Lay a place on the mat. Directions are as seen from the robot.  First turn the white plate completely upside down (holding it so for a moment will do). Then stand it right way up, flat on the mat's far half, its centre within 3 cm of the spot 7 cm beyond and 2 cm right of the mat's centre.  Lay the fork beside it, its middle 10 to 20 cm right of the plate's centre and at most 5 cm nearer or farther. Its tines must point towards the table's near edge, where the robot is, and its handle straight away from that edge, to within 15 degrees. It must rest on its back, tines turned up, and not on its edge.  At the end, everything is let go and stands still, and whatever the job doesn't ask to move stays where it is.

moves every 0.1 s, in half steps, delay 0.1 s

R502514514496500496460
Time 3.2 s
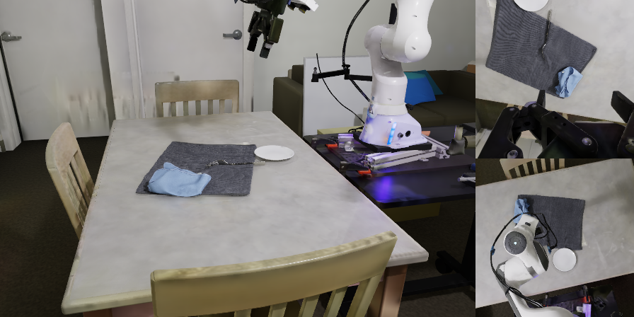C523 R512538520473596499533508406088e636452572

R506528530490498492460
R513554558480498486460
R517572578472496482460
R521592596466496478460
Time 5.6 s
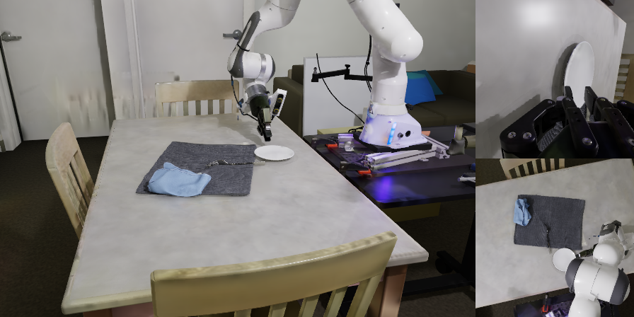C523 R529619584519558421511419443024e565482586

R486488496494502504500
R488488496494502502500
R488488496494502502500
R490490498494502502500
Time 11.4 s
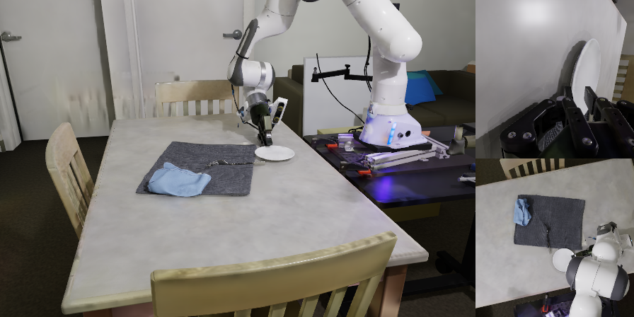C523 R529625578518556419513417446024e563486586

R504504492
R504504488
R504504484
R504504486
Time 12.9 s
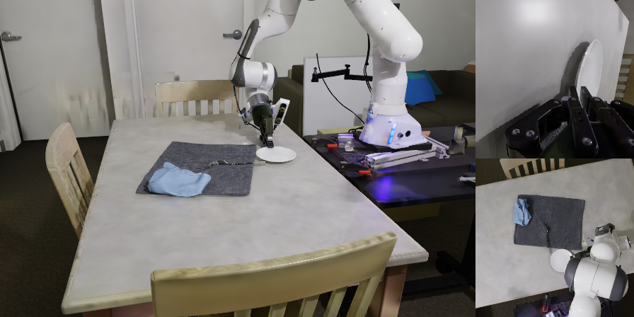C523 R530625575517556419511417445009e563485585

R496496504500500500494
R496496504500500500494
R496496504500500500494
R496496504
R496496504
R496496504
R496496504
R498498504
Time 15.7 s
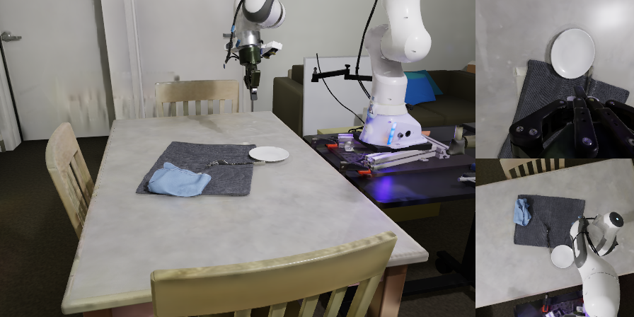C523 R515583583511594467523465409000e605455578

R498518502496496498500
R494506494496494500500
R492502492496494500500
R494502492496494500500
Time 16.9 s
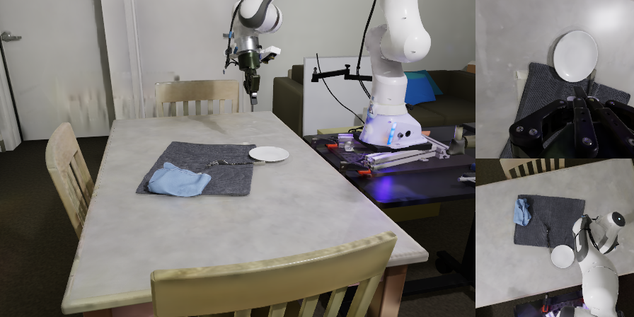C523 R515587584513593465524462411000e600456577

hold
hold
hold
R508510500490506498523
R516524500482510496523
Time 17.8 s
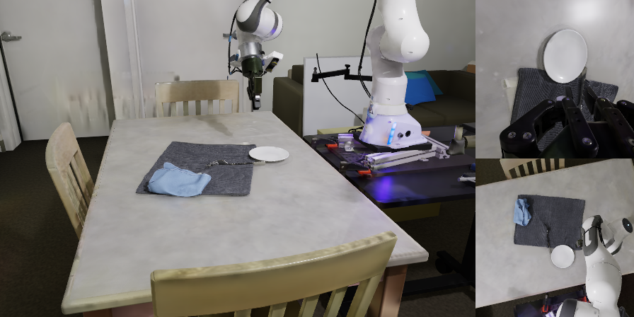C523 R518592582510584447515446417024e594459579

R550630509444528493500
R540626503450524497500
R522606500464516496500
R510588494474510496500
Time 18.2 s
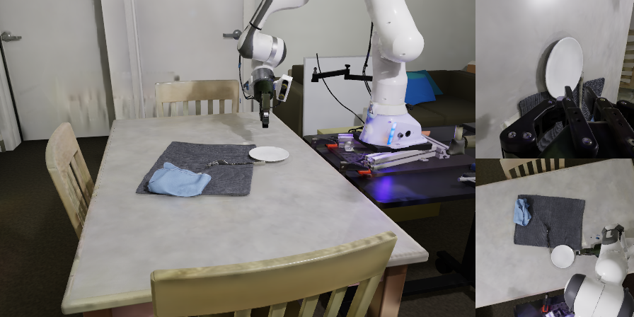C523 R526608583502564423502423436023e579469585

R502562494484504496500
R498542494492502498500
R498526498
R500514502
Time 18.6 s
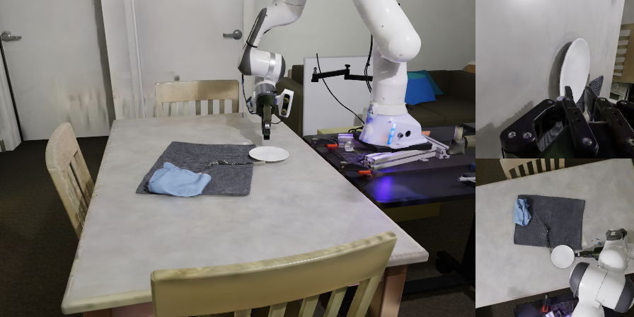C523 R527617582499556417500417444023e570478589

R504508504
R506506506
R508506506
R508506504
R508506502
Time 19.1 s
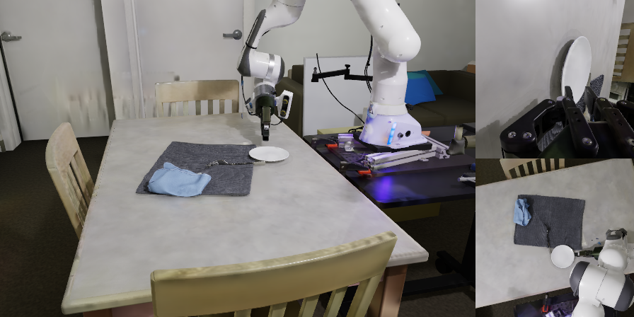C523 R526618582499555417501417445023e569479589

R506504502
R504502502
R504502502
hold
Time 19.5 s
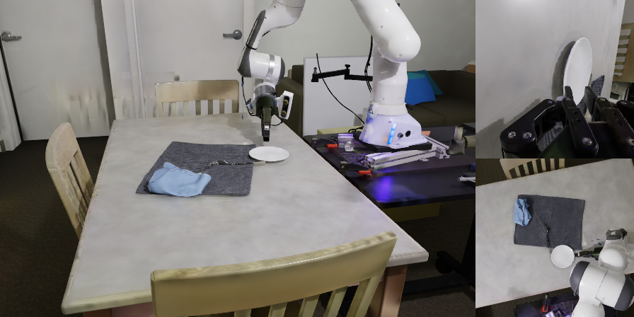C523 R527618582499555417500417445023e568479589

hold
R502506500
R502512500
R502518498
R500522498
R498524496
R494526496
R492526496
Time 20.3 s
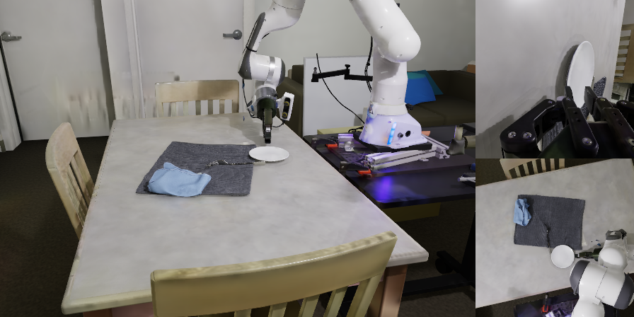C523 R528620582500555416498417445023e567480589

R488528496
R488530498
R486530498
R486528500
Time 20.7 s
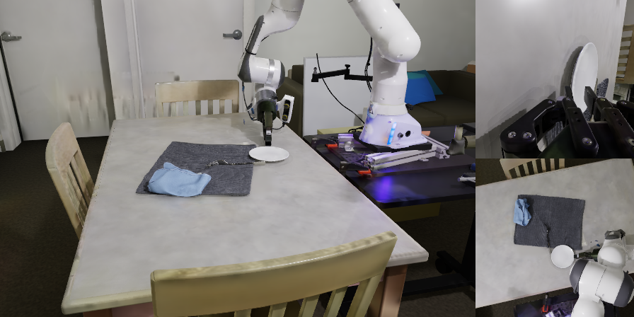C523 R529623581501555416498416445023e566482589

R486528500
R488528502
R488528502
R500500500500500500500
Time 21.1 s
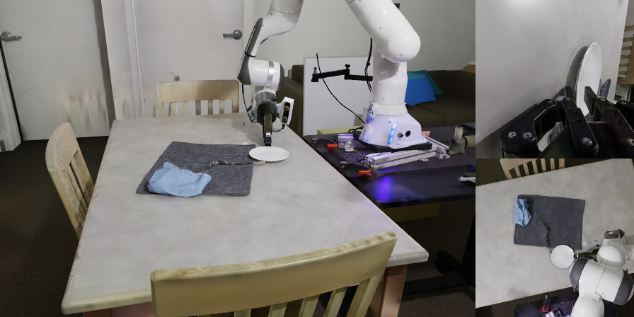C523 R529625581501555416498416445023e565483590

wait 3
R494502490502500502500
R490504480504500504500
R490504468
R489504460
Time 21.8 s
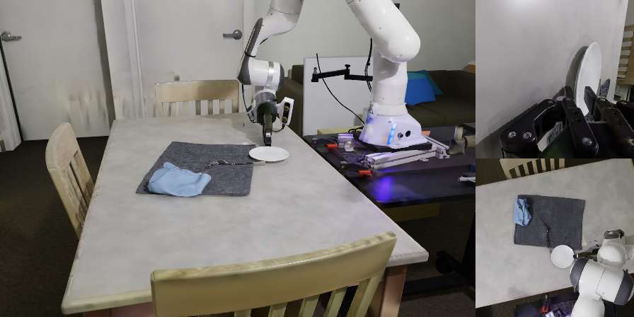C523 R528624580501555416498416445023e565483590

R493506460
R498506464
R500506474
R502504482
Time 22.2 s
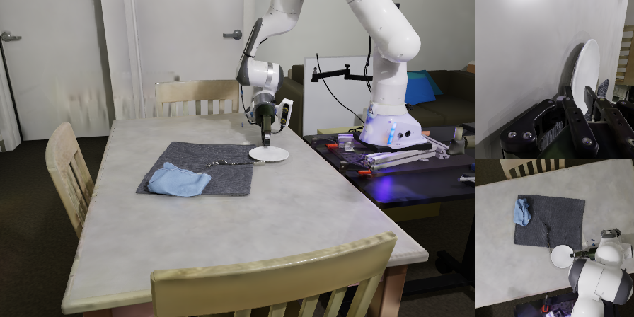C523 R527624576501554416500416446023e565483589

R502504488
R502504488
R502504488
R502504488
R502504490
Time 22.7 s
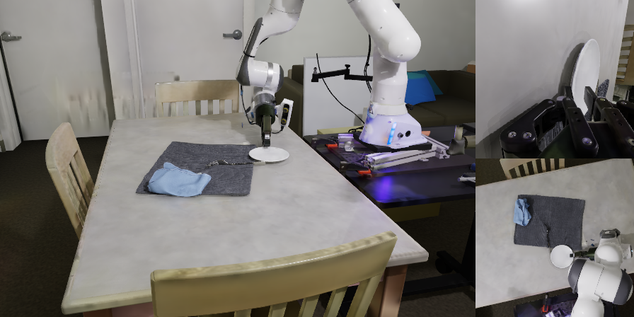C523 R527625575501555416500416445023e565482588

R502504490
R502504492
R502504496
R502504498
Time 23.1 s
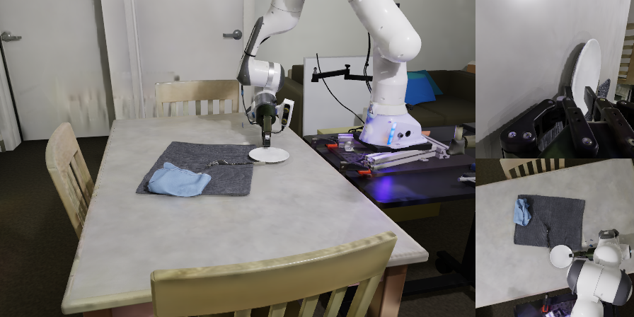C523 R527625574500556417499417444023e566481587

R502504500
R502504502
R502504502500498500478
R502504502500498500478
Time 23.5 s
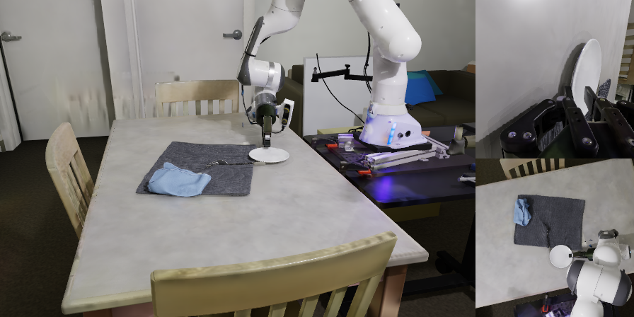C523 R527625574499556417499417444022e566481587

R500502500498498500480
R498498502498498502490
R496498506498500502495
R496498506498500502495
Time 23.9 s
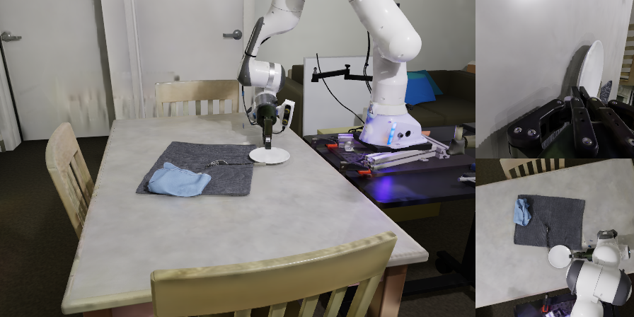C523 R528625573500557418499418443006e566481587

R496498506498500502495
R496498506
R496498506
R496498506
R496498504
R498498502
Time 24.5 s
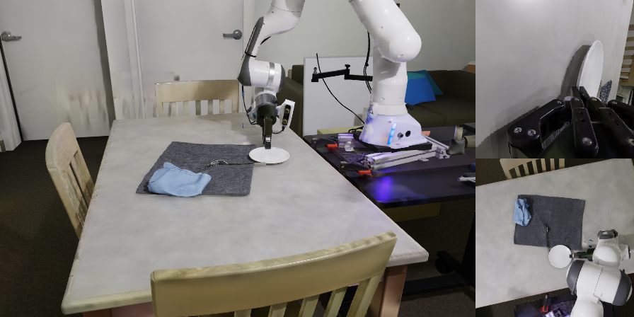C523 R528625574500557418500418443006e566481587

hold
hold
hold
hold
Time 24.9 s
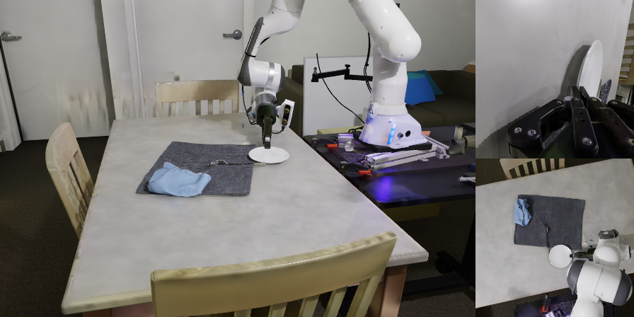C523 R527625574499556417500417444006e566481587

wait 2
R500486498
R500472498
R496446502506498500495
R494418504512496500495
R488382508526494498495
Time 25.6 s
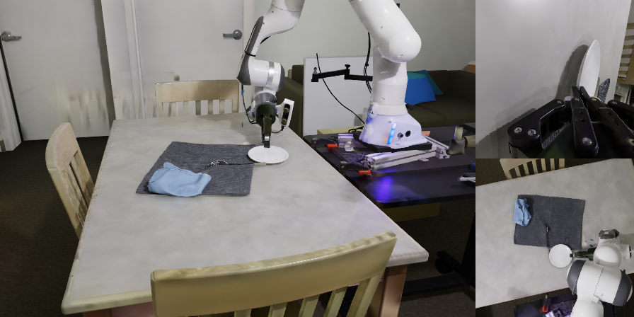C523 R526623575499556417501417444005e568480587

R486356508540492497496
R478338512560492499496
R474328514574492501496
R470332516584492505496
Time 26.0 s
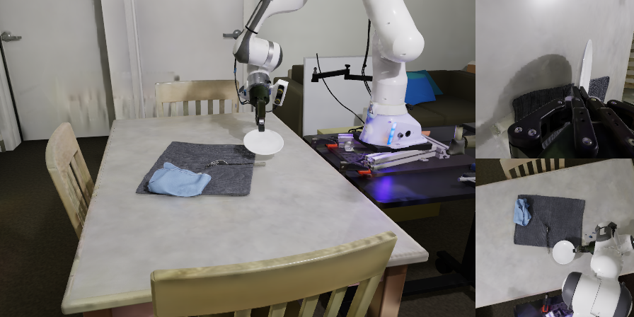C523 R521607578504571429503429429004e580468582

R466340518588492511496
R464358522592492515496
R460374527594492519496
R454388529594492521497
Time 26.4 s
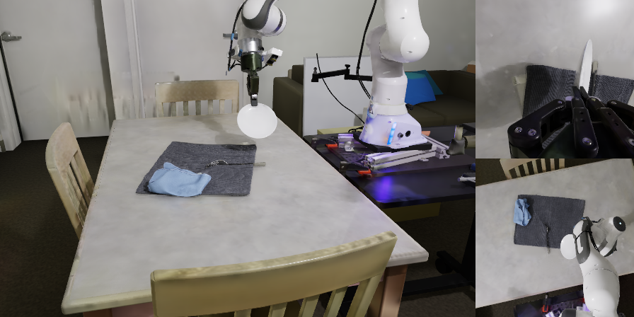C523 R514586583508594468510467406004e603455578

R448398527594490525497
R442406527592488527496
R436410525592488529497
R430412525592488531497
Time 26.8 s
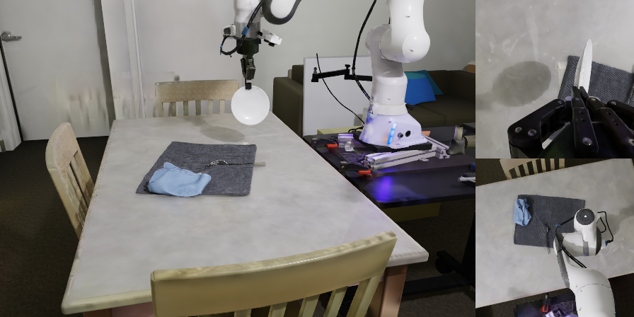C523 R509572589502599517518516403004e614453576

R430412525592488529497
R430414525592488529497
R426420525592486529497
R422428521594486531497
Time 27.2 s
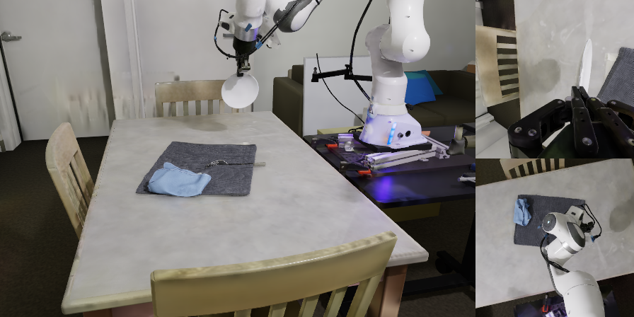C523 R501561595489579560519561423004e612453573

R420434517594486531497
R420438511592486533497
R418442507592484535497
R418448503592482535497
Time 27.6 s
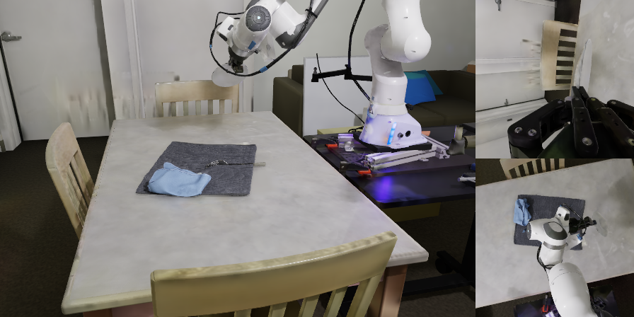C523 R494552601478541589513591462004e603456568

R420452501593482537497
R426462495582482533497
R430468491574484531497
R440476489558484525497
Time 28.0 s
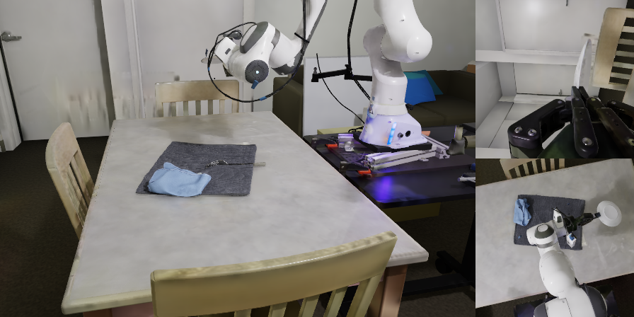C523 R486546605470494595501600507004e587463561

R448478487546486521497
R458484483532488518497
R466484480522490514497
R472486478514490510497
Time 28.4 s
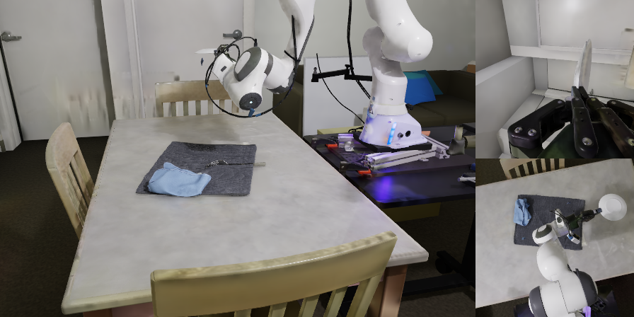C523 R481544607469469590492595530004e577472557

R478488476508490506497
R482490476504490504497
R484490478502490504497
R484490478502490504497
